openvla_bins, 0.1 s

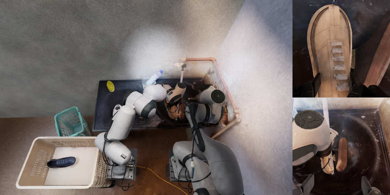R 355 23 1036, 2 8 100, 100 2 -2, 89. L 264 100 1404, -5 56 83, 97 -16 16, 57. Camera 1157, 0 -52 -85

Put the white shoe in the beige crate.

128 128 128 128 128 128 255 126 125 123 128 128 128 51
